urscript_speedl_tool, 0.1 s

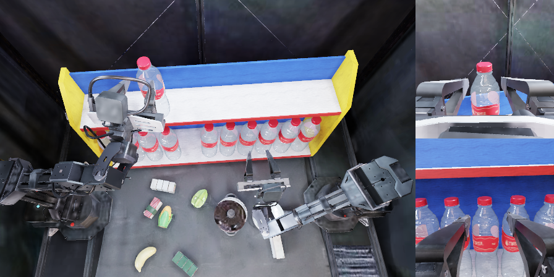R 145 762 286, -7 -20 98, 100 1 7, 45. L -160 486 351, 14 0 99, 99 3 -14, 49. Camera 1038, -1 91 41, 100 1 0

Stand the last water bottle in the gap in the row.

speedl(in_tool([0.011, -0.002, 0.025, 0.00, 0.00, 0.00]), a=5) # right
rq_move(75) # right
speedl(in_tool([0.000, 0.000, 0.000, 0.00, 0.00, 0.00]), a=5) # left
rq_move(56) # left
